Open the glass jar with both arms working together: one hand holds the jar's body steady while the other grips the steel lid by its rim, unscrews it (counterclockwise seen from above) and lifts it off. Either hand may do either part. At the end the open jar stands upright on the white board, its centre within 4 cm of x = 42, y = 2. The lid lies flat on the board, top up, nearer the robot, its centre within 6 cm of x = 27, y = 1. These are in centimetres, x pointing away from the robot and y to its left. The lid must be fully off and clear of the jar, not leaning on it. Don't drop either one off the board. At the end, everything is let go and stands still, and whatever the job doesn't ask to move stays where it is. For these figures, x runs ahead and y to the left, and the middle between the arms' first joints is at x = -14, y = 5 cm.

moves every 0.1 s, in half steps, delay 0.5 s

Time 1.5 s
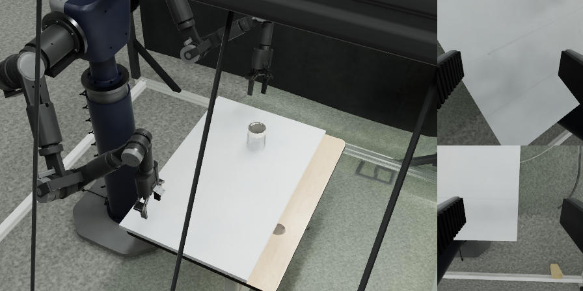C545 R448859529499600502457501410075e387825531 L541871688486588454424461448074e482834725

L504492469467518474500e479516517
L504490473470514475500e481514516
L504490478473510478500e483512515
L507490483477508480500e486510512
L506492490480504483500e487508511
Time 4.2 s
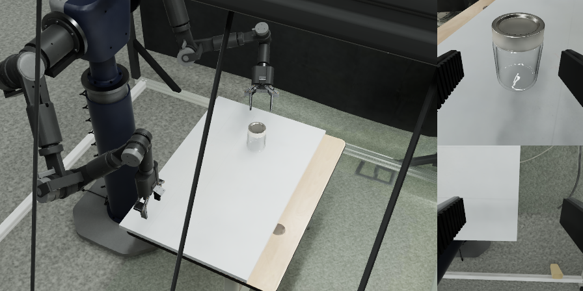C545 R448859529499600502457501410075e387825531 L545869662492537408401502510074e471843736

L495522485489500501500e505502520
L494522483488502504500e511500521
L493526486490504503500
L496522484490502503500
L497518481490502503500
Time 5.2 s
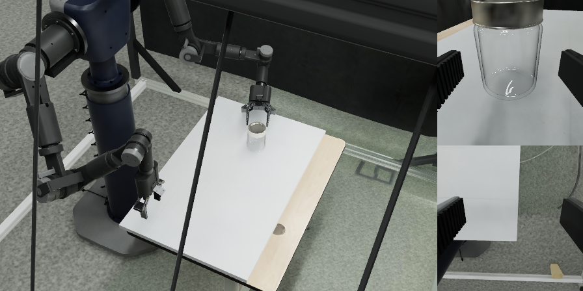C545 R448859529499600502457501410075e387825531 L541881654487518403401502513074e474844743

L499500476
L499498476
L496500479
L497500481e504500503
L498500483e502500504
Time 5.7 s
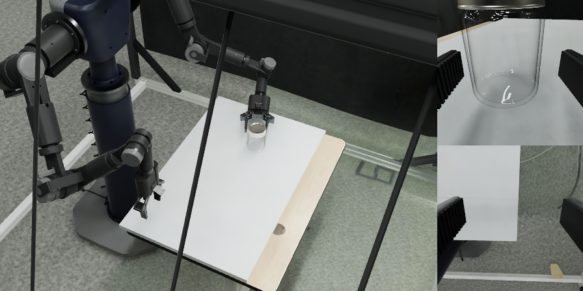C545 R448859529499600502457501410075e387825531 L540886648486509401401502514074e480840742

L495502489
L499500494500500500460
L501500497500500500460
L500500500500500500460
L500500500500500500460
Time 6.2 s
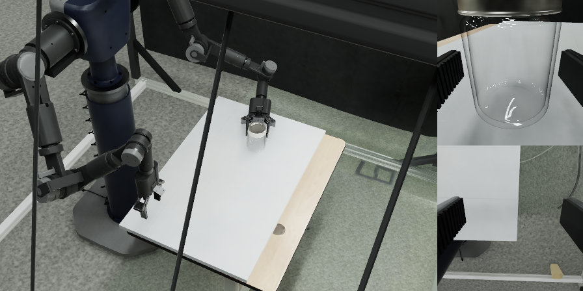C545 R448859529499600502457501410075e387825531 L540885642486508401401502514074e482839740

L500500500500500500460
L500490500
L500480500
L500468500
L499460498
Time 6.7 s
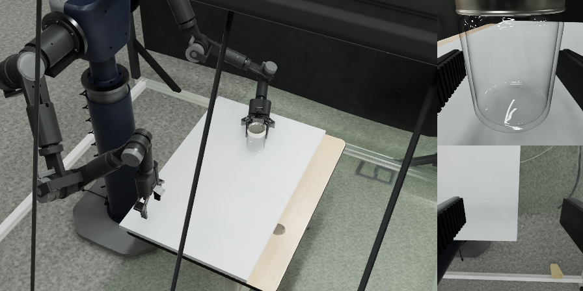C545 R448859529499600502457501410075e387825531 L540885642486509401401502514072e482839740

L499474498
L500492500
hold
hold
L495502489e497502499
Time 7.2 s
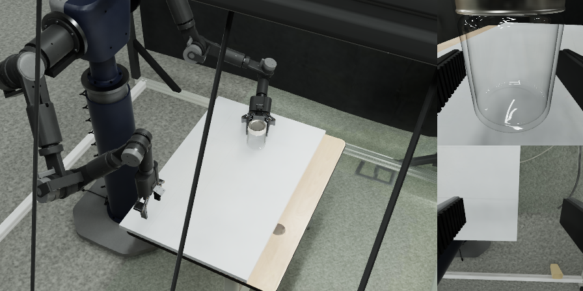C545 R448859529499600502457501410075e387825531 L540881642486509401401501514072e479840740

L479510463e489506496
L457518428502502499490e479510495
L432520400e471514492
L411518386502506499490e465516488
L397514384500506500490e464514487
L394508392e465514488
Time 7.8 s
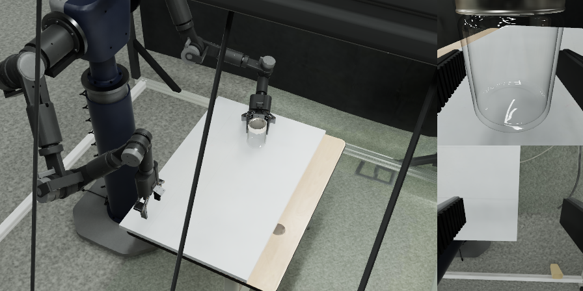C545 R448859529499600502457501410075e387825531 L540879640487509401401502514072e477842739

L403504414497504504490e470512490
L434502448e484504490
L474500479e495500494
L494500496
hold
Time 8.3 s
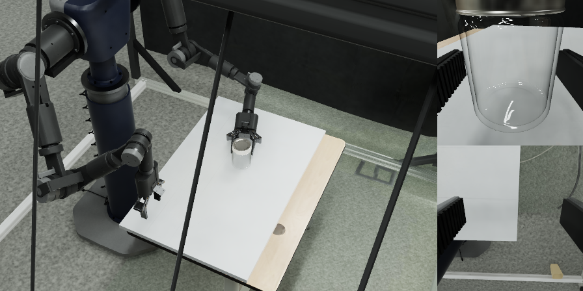C545 R448859529499600502457501410075e387825531 L522883613485510402401503515072e470845737

hold
hold
L502500499
L500504500
L500504500
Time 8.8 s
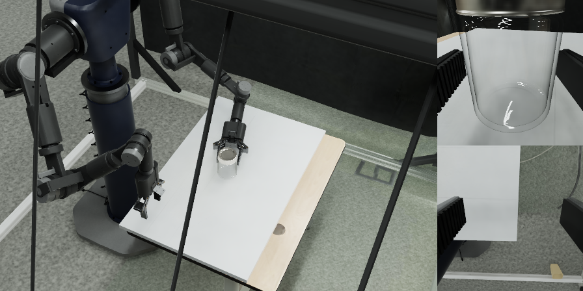C545 R448859529499600502457501410075e387825531 L510883604483509402401501517072e466846736

L500504500e521496514
L502506499e524496517
L499512503
L501506502
L500504500
L500506500e519494506
L502504499e521494507
L501508502501502497490
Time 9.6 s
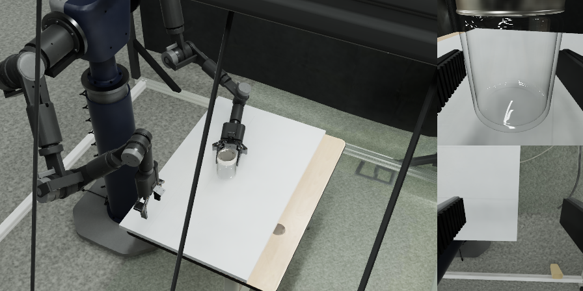C545 R448859529499600502457501410075e387825531 L510884604483508402401501517072e468846738

L503504501
hold
hold
hold
hold
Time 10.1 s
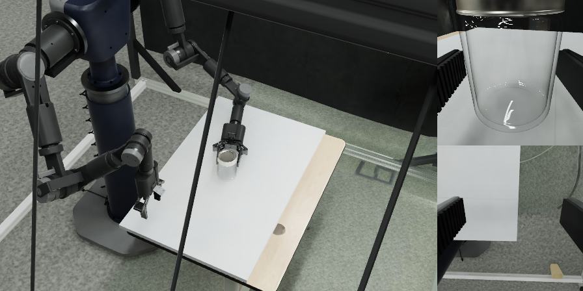C545 R448859529499600502457501410075e387825531 L510885603483508402401501517072e470846739

R504500503e503500501
R513504509502506499500e509498504
R528508520504512500500e516498510
R540510531506516499500e525496514
R553512543506518499500e534492519
R563514554507522501500e541490524
R572516562510526502500e548486529
R577516569508530503500e552484532
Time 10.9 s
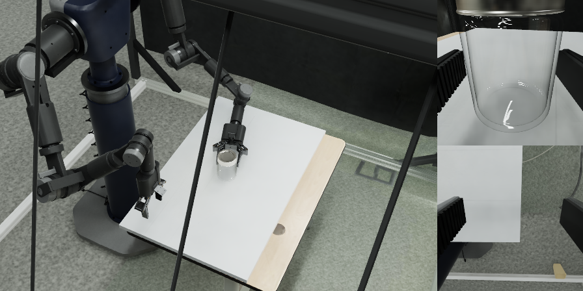C545 R449860530499600503454502411075e388825532 L510885603483508402402502517072e471845739

R579516577506532504500e556480535
R581516585507532505500e557476538
R578516588505534506500e559474542
R576516589503536505500e557470543
R573516591501536506500e556468544
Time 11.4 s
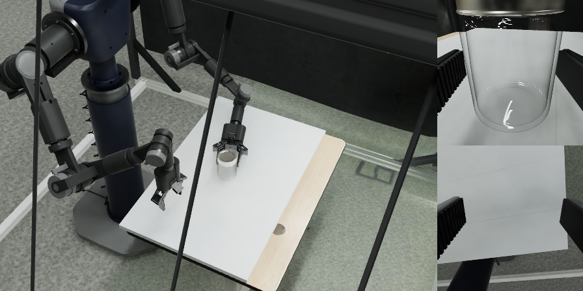C545 R465864543500599510435507425075e397823538 L510885603483508402402502517072e471845739

R566516588499536507500e556464546
R563516585496536506500e553462547
R557514579494536505500e550460546
R549512571491534504500e546458546
R544512561491532504500e542460544
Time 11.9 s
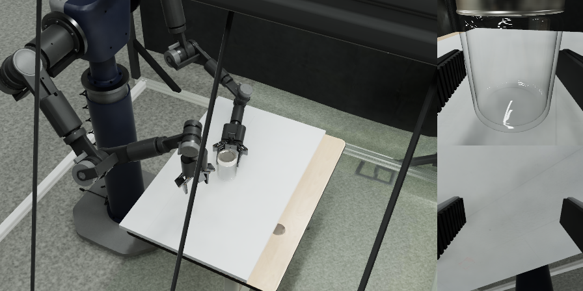C545 R485869563499599514412506453075e411817548 L510885603483508402402502517071e471845739

R539510552490532503500e537462542
R534508546489530501500e530464538
R530506537490524498500e525468532
R524504526490520498500e521472528
R520504517493518499500e517476525
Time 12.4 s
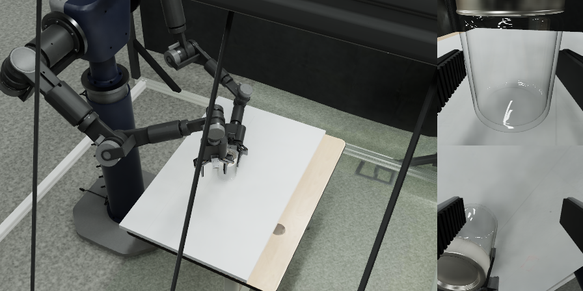C545 R499874583498599511401499487075e423808559 L510885603483508402402502517071e471845739

R514502515495512498500e512482519
R507502510497506499500e508490512
R504500503e503496505
hold
hold
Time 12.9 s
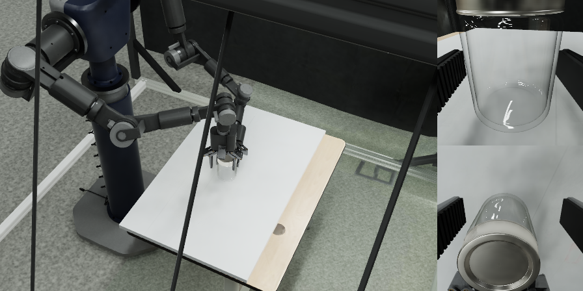C545 R507877592499600503401499512075e430800567 L510885603483508402402502517071e471845739

hold
hold
R503500505
R506502513
R506502517
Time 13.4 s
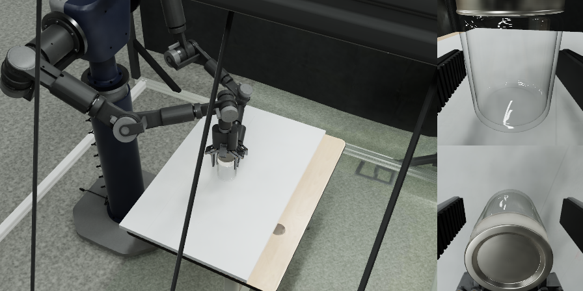C545 R508877593500600501401500516075e431798569 L510885603483508402402502517071e471845739

R506500517
R505500518
R505500518
R503500519
R503500519
R505500518
R503498519
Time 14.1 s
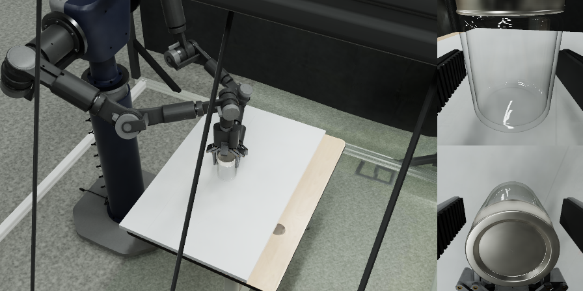C545 R509878596500600500401499516075e432797572 L510885603483508402402502517071e471845739

R503498519
R503500519
R501500511500500500460
R502500504500500500460e504490500
R500500500500502500460e504490498
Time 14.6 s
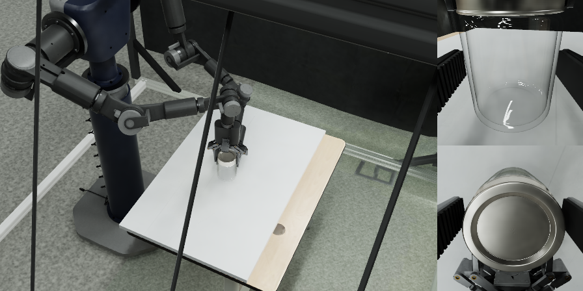C545 R510878601500600500401500516075e433796576 L510885603483508402402502517071e471845739

R501498497498502501460
R500500500498502501460
R501498502500486500490
R500498500500468500490
R499496498500448500490
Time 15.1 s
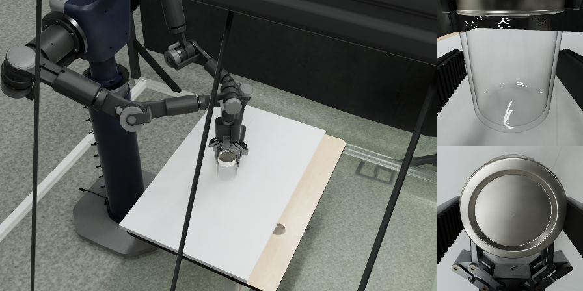C545 R511878604500600501401500516072e434794577 L510885603483508402402502517071e471845739

R501496497500438500490
R502498499500432500490
R501498497500428500490
R501498497499428498490
R501498497497428499490
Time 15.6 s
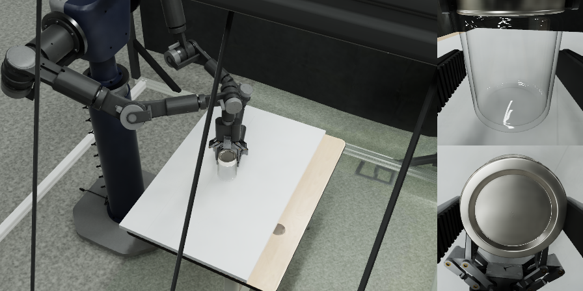C545 R511877604500600500400500501072e434793577 L510885603483508402402502517071e471845739

R501498497498428501490
R502496499500428500490
R502496499500428500490
R501498497500428500490
R502498499499432498490
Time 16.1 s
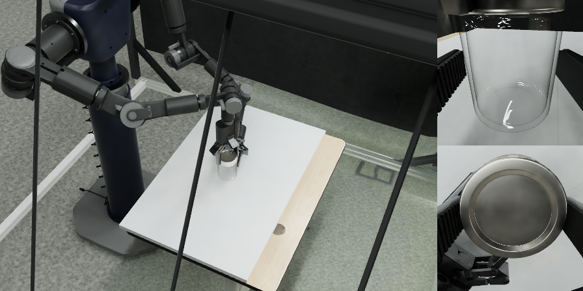C545 R511877604500600500421500438072e435792575 L510885603483508402402502517071e471845739

R502498499499436498490
R501492497498466501490
R501484497498494501490
R501480502
R502480499
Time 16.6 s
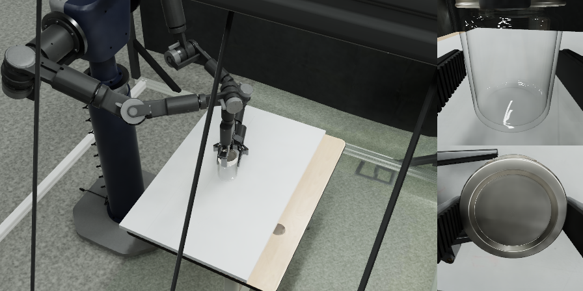C545 R511877604500600500479500402072e435790575 L511885604483508402401502517071e471845739

R502480499
R502480499
R502480499
R502480499
R501488497
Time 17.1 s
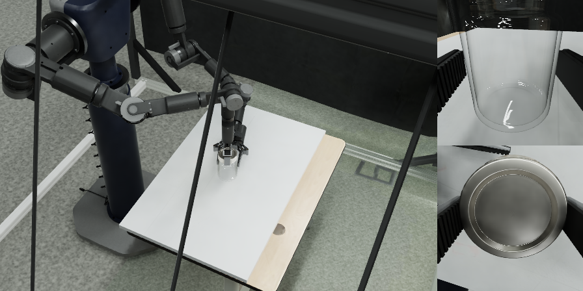C545 R511874604500600500500500400072e435788574 L511885604483508402401502517071e471845739

R501496497
hold
hold
hold
R495500503e497506495
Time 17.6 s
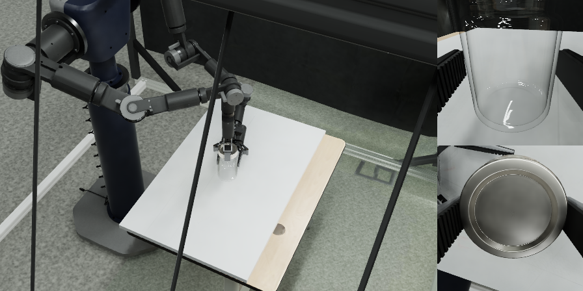C545 R511869605500600500501500400072e436787573 L511885604483508402401502517071e471845739

R479502513e490520485
R457504522e482536469
R435510526e473550460
R425514524e470554457
R428514521e470546463
R447512511e478532475
R477506503e490514489
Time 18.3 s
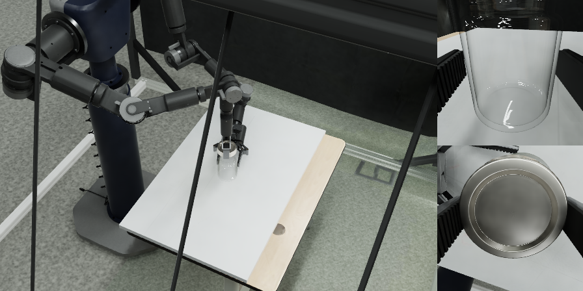C545 R509868607501600500500500400072e435789571 L511885604483508402401502517071e471845739

R496502500
hold
hold
hold
R491518504e492516502
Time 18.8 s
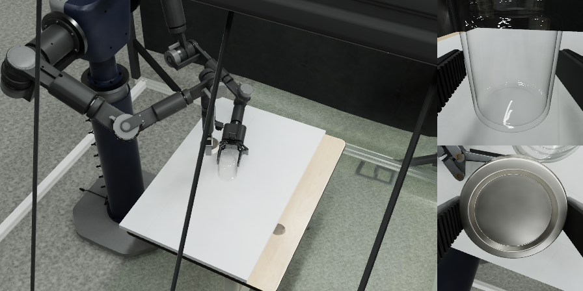C545 R494870612501600500500500400072e429799564 L511885604483508402401502517071e471845739

R471560513e473556509
R445602523e449598519
R424622531e430616526
R422610532e427606528
R441574525e445572521
R471534514e474532511
R493510504
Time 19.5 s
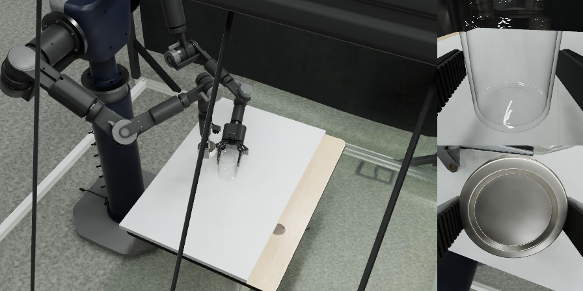C545 R490877613501600499501499400072e425805565 L511885604483508402401502517071e471845739

hold
hold
hold
R500502500 L500500500500500500514
hold
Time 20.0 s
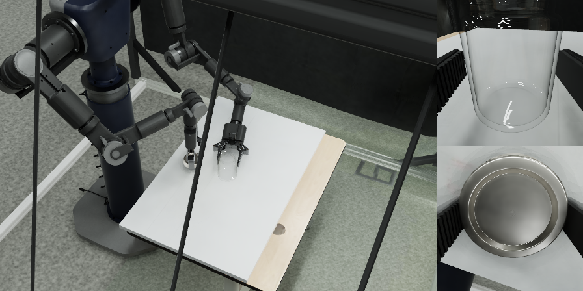C545 R477896618500600500501500400072e413824569 L511885604483508402401502517071e471845739

R500504500
R500506500
R498506501 Le513496509
R498504501 Le517496512
R500504500500500500514 L497504504
R500506500500500500505
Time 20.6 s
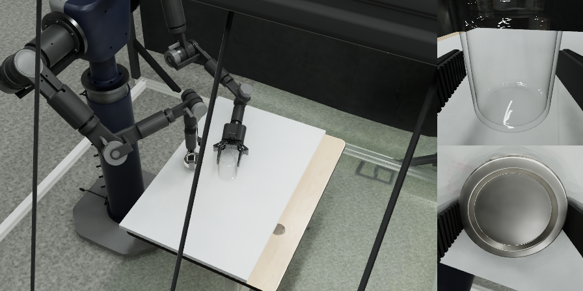C545 R477896618500600500501500400072e413824569 L511885604483508402401502517072e471845739

R500506500
R500506500
R500506500
R500506500 Le515496508
R498506501 Le515496508
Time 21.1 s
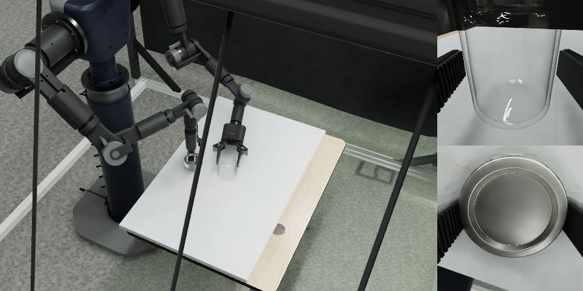C545 R477897618500600500500500400072e413824569 L510886604483508402402502517072e473845740

R498506501
R500506500e504494494
R500506500e505494493
R501504497
R500504500
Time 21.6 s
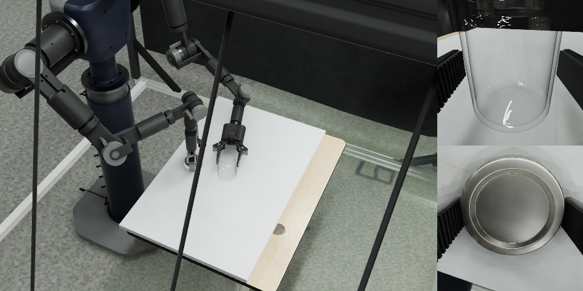C545 R478899618501600500500500400073e413825569 L510885604483508402401502517072e473845741

R500500500
hold
hold
hold
R500490500 L502490508
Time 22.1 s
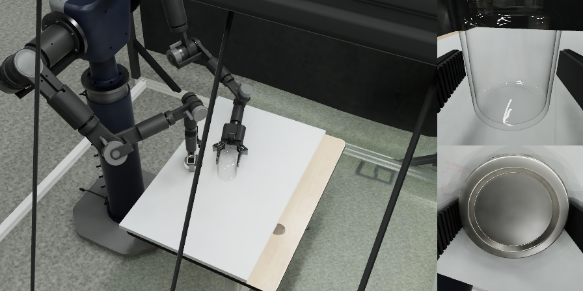C545 R477900619500600500500500400075e413824569 L510885604483508402402502517072e474845742

R500478500 L504482516
R503454501 L504466534
R503434501 L506454548
R504422498 L509442563
R502416495 L510436569
R500430491 L506450557
R502444490 L504464543
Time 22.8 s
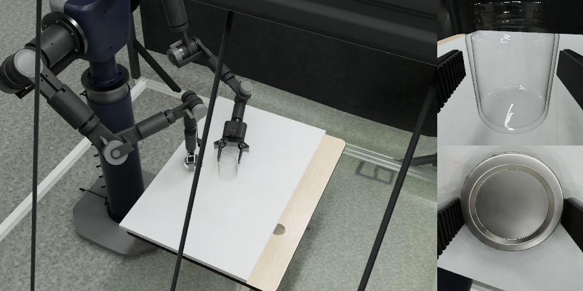C545 R477897618500600500501500400076e414823568 L511881606483508402401502517072e475845746

R501470493 L503484523
R504492498 L500498509
hold
hold
hold
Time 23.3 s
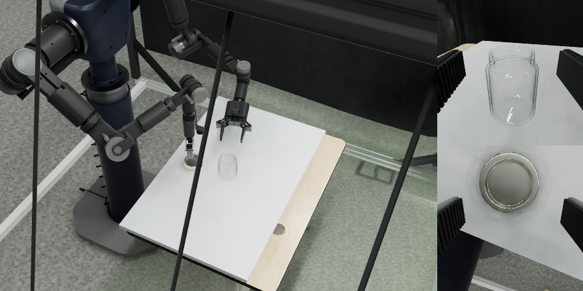C545 R476879617500600500501500400076e418818566 L514867619483508402402502517072e475847763

hold
hold
hold
hold
hold
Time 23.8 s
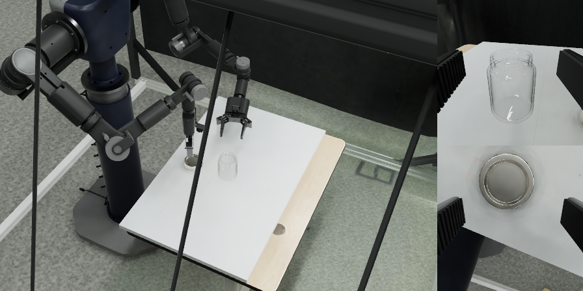C545 R476876616500600500501500400076e418817566 L514866621483508402402502517072e475847766

hold
hold
hold
hold
hold
